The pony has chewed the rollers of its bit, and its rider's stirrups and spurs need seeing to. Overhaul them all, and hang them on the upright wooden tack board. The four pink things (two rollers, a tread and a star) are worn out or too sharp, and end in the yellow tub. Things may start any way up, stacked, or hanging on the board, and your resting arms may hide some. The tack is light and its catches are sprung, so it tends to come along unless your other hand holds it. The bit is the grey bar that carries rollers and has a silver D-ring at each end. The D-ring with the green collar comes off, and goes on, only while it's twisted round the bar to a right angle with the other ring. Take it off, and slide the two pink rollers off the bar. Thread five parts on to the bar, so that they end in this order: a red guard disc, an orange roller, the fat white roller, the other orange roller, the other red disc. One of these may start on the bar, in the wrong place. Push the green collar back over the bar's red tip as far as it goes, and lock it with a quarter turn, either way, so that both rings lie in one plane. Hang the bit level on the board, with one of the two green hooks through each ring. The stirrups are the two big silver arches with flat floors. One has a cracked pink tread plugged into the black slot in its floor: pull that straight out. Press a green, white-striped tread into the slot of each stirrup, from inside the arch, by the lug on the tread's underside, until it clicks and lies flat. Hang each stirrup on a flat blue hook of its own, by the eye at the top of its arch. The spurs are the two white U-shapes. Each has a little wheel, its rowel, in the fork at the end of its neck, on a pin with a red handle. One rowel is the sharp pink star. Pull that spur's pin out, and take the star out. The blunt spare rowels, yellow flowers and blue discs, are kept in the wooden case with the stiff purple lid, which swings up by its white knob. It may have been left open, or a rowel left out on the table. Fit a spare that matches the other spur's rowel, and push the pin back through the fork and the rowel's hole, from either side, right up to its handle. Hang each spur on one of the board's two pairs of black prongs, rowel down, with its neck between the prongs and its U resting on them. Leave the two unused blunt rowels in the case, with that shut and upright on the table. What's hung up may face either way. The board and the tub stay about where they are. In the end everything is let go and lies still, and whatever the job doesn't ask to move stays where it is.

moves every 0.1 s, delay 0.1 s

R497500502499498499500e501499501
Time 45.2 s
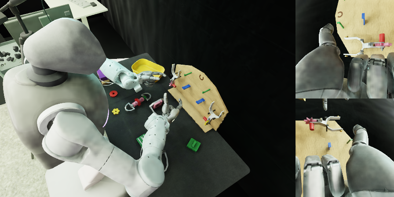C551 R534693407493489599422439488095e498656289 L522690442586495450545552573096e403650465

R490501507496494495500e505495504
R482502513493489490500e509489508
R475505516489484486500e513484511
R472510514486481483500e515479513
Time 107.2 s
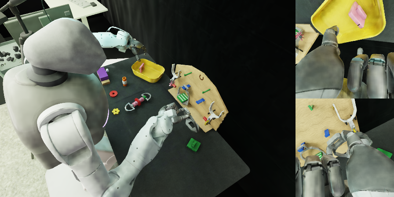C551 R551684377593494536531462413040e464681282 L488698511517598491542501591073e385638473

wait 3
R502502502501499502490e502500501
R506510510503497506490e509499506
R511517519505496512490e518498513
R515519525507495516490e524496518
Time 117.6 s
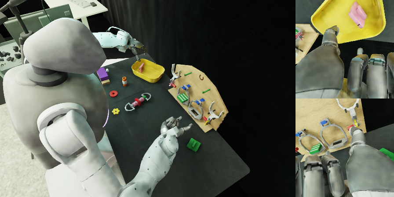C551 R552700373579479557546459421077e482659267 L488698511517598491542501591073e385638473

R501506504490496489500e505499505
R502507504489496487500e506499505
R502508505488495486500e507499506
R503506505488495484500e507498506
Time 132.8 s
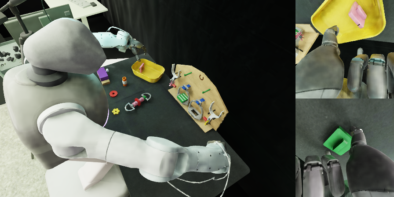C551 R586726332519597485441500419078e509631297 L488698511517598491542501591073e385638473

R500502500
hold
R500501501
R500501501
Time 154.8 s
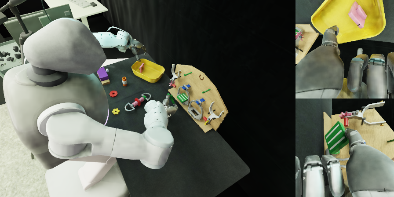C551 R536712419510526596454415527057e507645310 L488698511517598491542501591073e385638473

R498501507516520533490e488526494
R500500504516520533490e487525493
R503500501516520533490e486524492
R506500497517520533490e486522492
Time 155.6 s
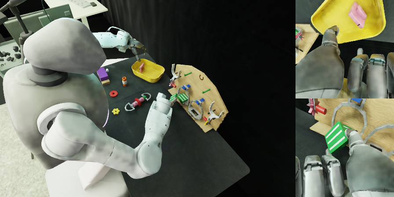C551 R539712418553509584553419476057e495665304 L488698511517598491542501591073e385638473

R517501482515518525490e485515490
R517502479515517524490e485514490
R518501478514517522490e485512490
R518502476513516520490e486511491
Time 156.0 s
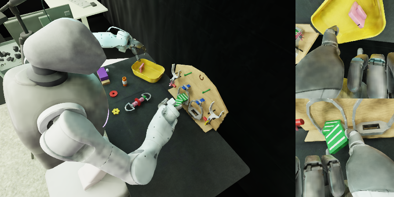C551 R547712410570515570567453443057e488672300 L488698511517598491542501591073e385638473

R518502476513515517490e487509491
R516503476512514515490e488508491
R515502476510512514490e489507492
R513502478509510512490e491505493
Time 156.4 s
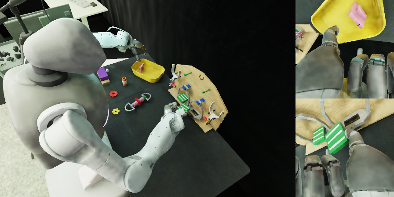C551 R554713400579522557561483423057e483676296 L488698511517598491542501591073e385638473

R511502481507509509490e492504494
R509502485505508507490e493504496
R506502489504505505490e495502497
R504501493503503503490e498501498
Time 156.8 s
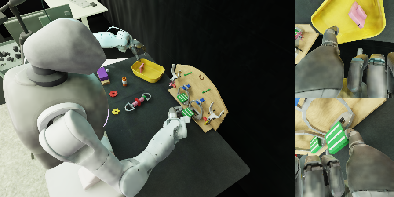C551 R558713393582527550553497415057e480677294 L488698511517598491542501591073e385638473

R502500497e499500499
hold
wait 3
R505501503
R510502506500499499490
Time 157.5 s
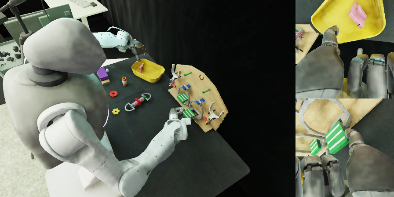C551 R559714391583528549550501414057e479677294 L488698511517598491542501591073e385638473

R511501508
R511501507
R506500505e510493503
R505500505e510492502
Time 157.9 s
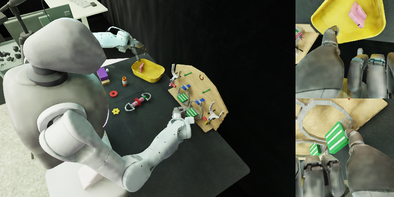C551 R564714394583527549551501414057e483676298 L488698511517598491542501591073e385638473

R509500504499499499490
R507500505
R506500505
R506501505
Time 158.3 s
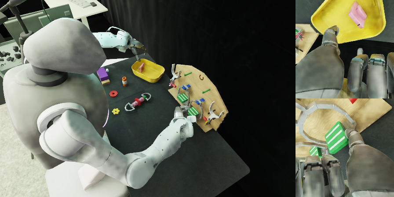C551 R567714396582527550552500414057e486674300 L488698511517598491542501591073e385638473

R506500505
R504500503
R504500503e507493501
R504501504e508493502
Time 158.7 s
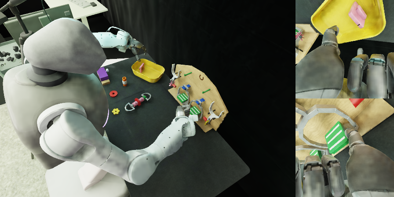C551 R569715397582527550552500415057e488673303 L488698511517598491542501591073e385638473

R506500503
R504501503
R502500502
R501502502
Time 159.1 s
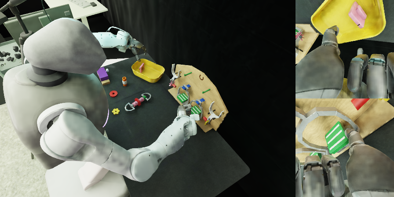C551 R571715398582527550552500414057e490671305 L488698511517598491542501591073e385638473

R501504502
R501503502
R501502501e505495500
R500503501e505495499
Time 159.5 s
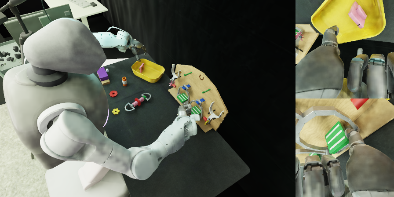C551 R572716399582527550552500415057e490671306 L488698511517598491542501591073e385638473

R501503500
R500504500
R500504500
R500504500
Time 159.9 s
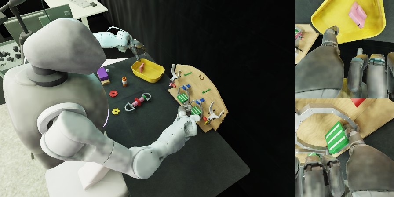C551 R572717399582527550552500415057e491670306 L488698511517598491542501591073e385638473

R499505500
R499505500
R500504500
R500503500
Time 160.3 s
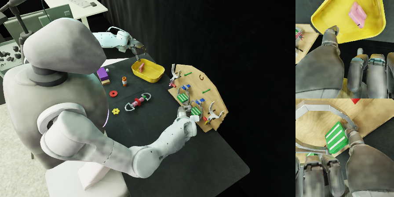C551 R572719399582527550552500415057e491670307 L488698511517598491542501591073e385638473

R499502500
R499502499e503497498
R500502499e503497498
R500502499
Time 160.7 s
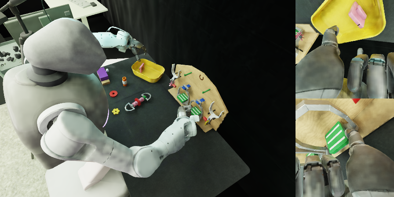C551 R572719399582526550552500415057e492669307 L488698511517598491542501591073e385638473

R499502499
R499502499
R499502499
R499502500
R499502500
R500502499
R500502499
R499502499
R499502499
R499503500
R499504500
R499503499499500500515
R499503499499500500515
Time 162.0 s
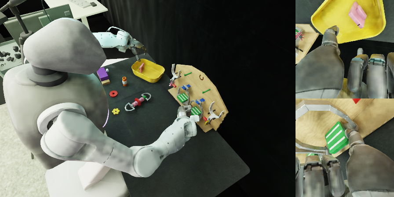C551 R572719399582526550552501415057e492669307 L488698511517598491542501591073e385638473

R499503499499500500512
R499503499
R498503499
R498503500
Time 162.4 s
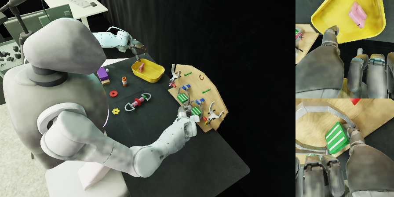C551 R573719399583526550551500414066e492669306 L488698511517598491542501591073e385638473

R498503500
R497499499
R495496497
R492496495
R491496494
R490495493
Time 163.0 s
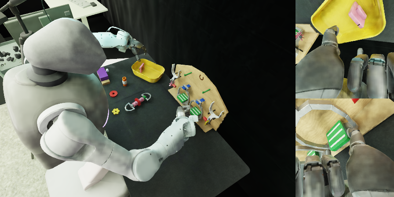C551 R570717398582527550552500415066e491669303 L488698511517598491542501591073e385638473

R489492493
R486485491
R484478489
R482471487
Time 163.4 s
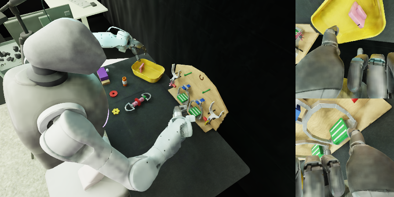C551 R564711395582527550552500415066e489670294 L488698511517598491542501591073e385638473

R479466486
R478463485
R478461485
R488478491
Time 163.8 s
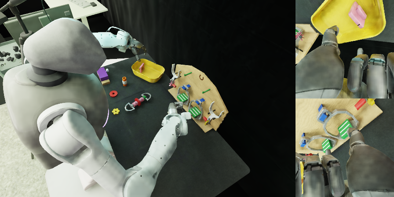C551 R555695389582527550552500415066e486666282 L488698511517598491542501591073e385638473

R498497497
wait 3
Re500500500
R500501501499499498500e501500501
R501502503497499495500e502499502
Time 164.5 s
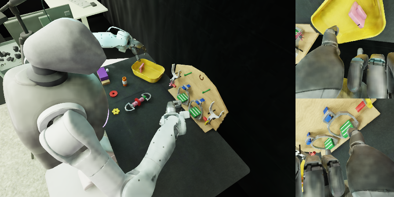C551 R553692387583526550552499415066e486665278 L488698511517598491542501591073e385638473

R501502504496499493500e503498502
R501502504495498491500e503498502
R501502505494497488500e504498503
R501501506494497486500e505497503
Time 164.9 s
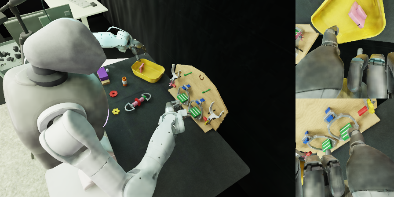C551 R553693389584520551553486417066e487664279 L488698511517598491542501591073e385638473

R500500507493496485500e506496504
R500499509493495483500e506496504
R499498510493495481500e506496505
R497497511493494480500e507495505
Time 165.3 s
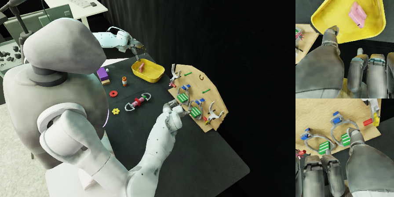C551 R553694392584504555552464423066e490662281 L488698511517598491542501591073e385638473

R495495513493492479500e507494505
R492494514492491477500e507494505
R489494514493490476500e507494505
R486494515494488476500e507493504
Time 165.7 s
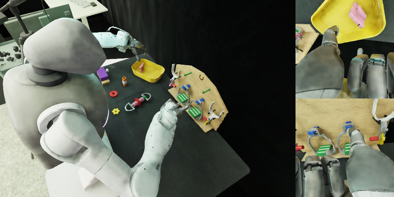C551 R550692398574484566544439435066e493660283 L488698511517598491542501591073e385638473

R483495516493487476500e507493505
R480496516493486476500e507493505
R477497515494485477500e507492504
R474499513494484477500e507492504
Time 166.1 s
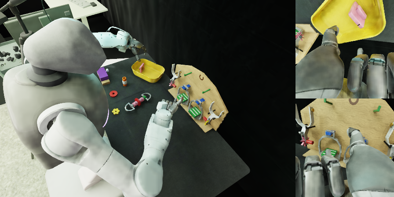C551 R542690405549468581529418450066e496657285 L488698511517598491542501591073e385638473

R472502512494483477500e506492504
R470505510494483478500e506492504
R469507507494483479500e506492503
R469510505494483480500e505493503
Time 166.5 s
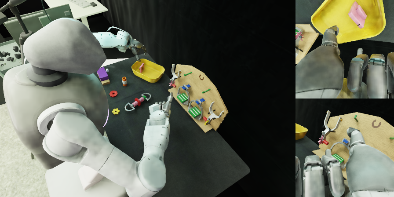C551 R529691410513465593510407464066e499653286 L488698511517598491542501591073e385638473

R470512502494483482500e505493503
R471514499494483483500e505493502
R473515497494484484500e504493502
R476515495494486486500e504493502
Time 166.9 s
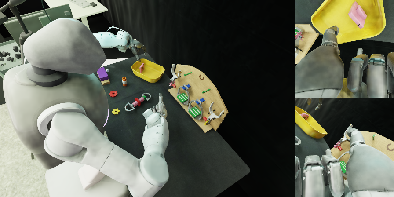C551 R516697410480475595491404473066e501650288 L488698511517598491542501591073e385638473

R479515494495487488500e503494502
R482514494495488490500e503495501
R485512494496490491500e502496501
R489509494497492493500e502497501
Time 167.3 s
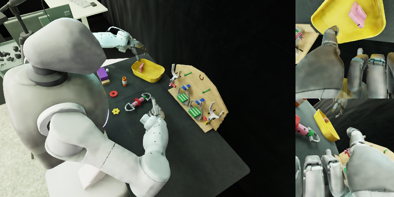C551 R507703408459488590479405478066e502648288 L488698511517598491542501591073e385638473

R493507496497495495500e501497500
R496504498499497497500e501498500
R498502499e500499500
hold
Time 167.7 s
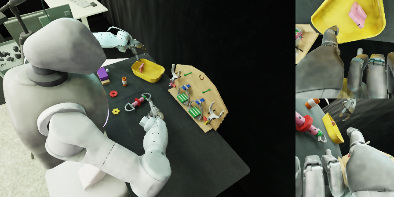C551 R504706406452494587475406479066e503647289 L488698511517598491542501591073e385638473

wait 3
R500499501e500499500
R499499503500499497500e501499502
R497499506501497493500e502499505
R494498509502494490500e503499508
R493497511502493488500e504498511
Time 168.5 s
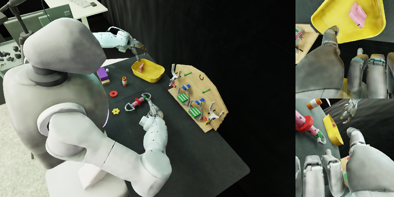C551 R502706408448496585469408477066e503647290 L488698511517598491542501591073e385638473

R491496513503492485500e505497513
R489496514503490482500e505497515
R487495516504488480500e505496517
R485495517505486479500e506495520
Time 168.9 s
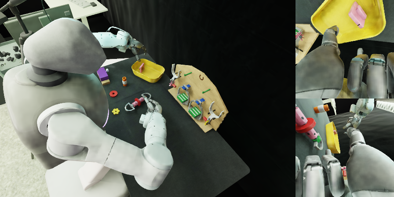C551 R498704414436507577451420467066e505645296 L488698511517598491542501591073e385638473

R483495517506485477500e506494521
R481494517507484476500e505493522
R479494516508482475500e505492523
R478495514509480474500e504490524
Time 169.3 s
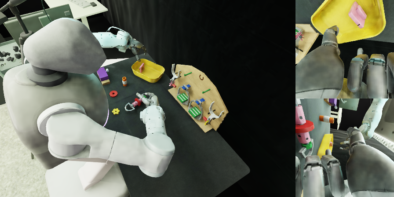C551 R490702421425526561437445446066e508643305 L488698511517598491542501591073e385638473

R477497512509479474500e504489525
R477498510509478473500e503488525
R477500508509477473500e502487525
R478503505508476473500e501486525
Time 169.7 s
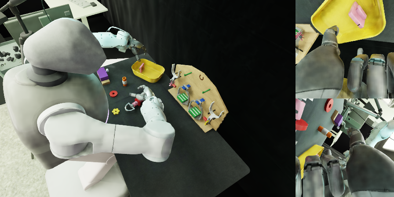C551 R479701425424552540444480420066e509638316 L488698511517598491542501591073e385638473

R480505501508475474500e500485524
R483507498507474475500e499485523
R487509496506474475500e498485523
R491510495506475476500e497484522
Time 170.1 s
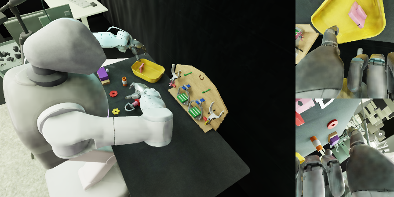C551 R471704425439577519478507403066e509631327 L488698511517598491542501591073e385638473

R495511494505476478500e496485520
R499511492503476479500e496485519
R502510492503478480500e495486517
R505510493502480481500e495487515
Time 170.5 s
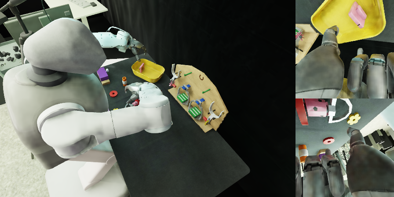C551 R470710422464593506519513403066e507625335 L488698511517598491542501591073e385638473

R508509493501481483500e495488513
R509507493501484486500e495490511
R508505495500487488500e496491509
R508504496500489490500e496493508
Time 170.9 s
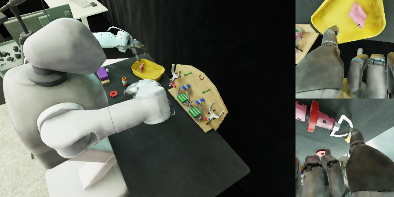C551 R473713418487599500547506412066e505620340 L488698511517598491542501591073e385638473

R506503497500492493500e497495505
R503501499500496496500e499497503
Re499499501
hold
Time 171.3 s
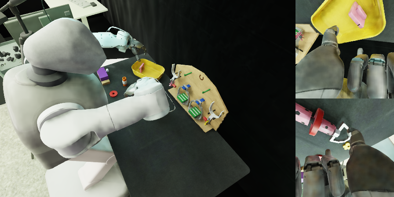C551 R475714417496600499556501417066e504618343 L488698511517598491542501591073e385638473

hold
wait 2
R501505499498498500517
R502509497495497500517
R500511497497498500508
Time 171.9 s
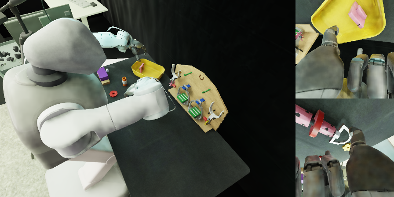C551 R476716417497600497557499418078e504619344 L488698511517598491542501591073e385638473

R499511499
R499511499
R499510499
R500508500
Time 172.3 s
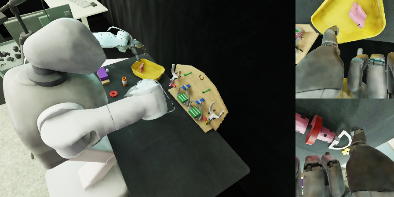C551 R476721416497600495558498419082e503622345 L488698511517598491542501591073e385638473

R500507500
R499504500499499500460
R499501500499499500460
R500500500500500500460
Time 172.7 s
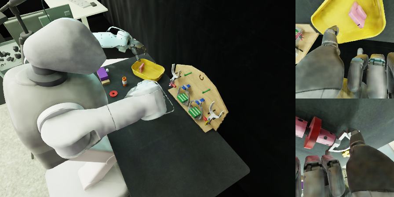C551 R476723416497600495559497419065e502624346 L488698511517598491542501591073e385638473

R500500500500500500460
R500500500500500500460
R500496500
R500492500
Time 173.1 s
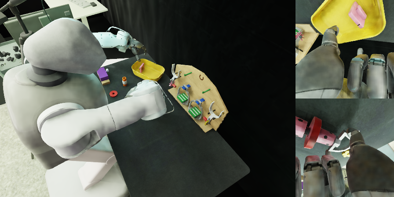C551 R476723416497600494559497419065e502623346 L488698511517598491542501591073e385638473

R500491500
R500491500
R500477501
R499463501
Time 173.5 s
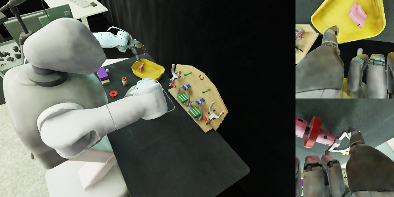C551 R476718416498600494559497419065e503620345 L488698511517598491542501591073e385638473

R500477501
R501495500
hold
hold
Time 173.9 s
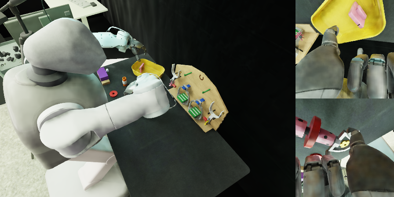C551 R476710416498600495559497419065e504615343 L488698511517598491542501591073e385638473

hold
R498500501500501501490e500501499
R494499503501503504490e501503498
R490497505501506507490e502505497
R486494508502509509490e503506495
R484492510502512512490e503508494
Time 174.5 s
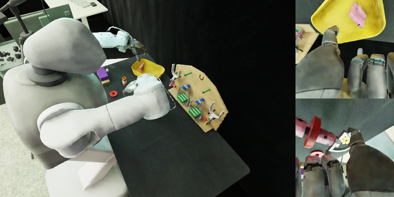C551 R473709418490599496553502415065e504617342 L488698511517598491542501591074e385638473

R483491512501514515490e504511493
R482488514501516517490e504513492
R483486516501518519490e504514490
R486484517500520520490e504516488
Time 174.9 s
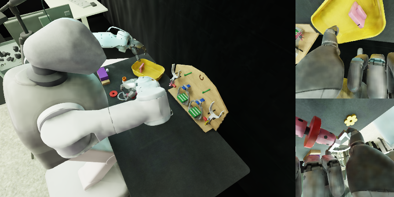C551 R465705423466594503530514406065e506621339 L488698511517598491542501591074e385638473

R489482517499522522490e504517487
R494482517497524524490e503517486
R499482517496524525490e503518485
R504483515494524526490e502519484
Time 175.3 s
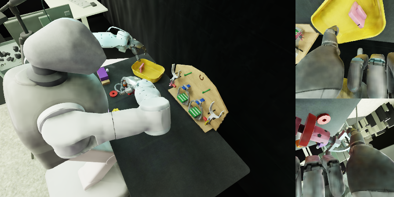C551 R461697431439577518490515402065e508629333 L488698511517598491542501591074e385638473

R508486512492525527490e501519482
R512489509491525527490e501519481
R516492506490524528490e500519481
R518496503489523529490e499519481
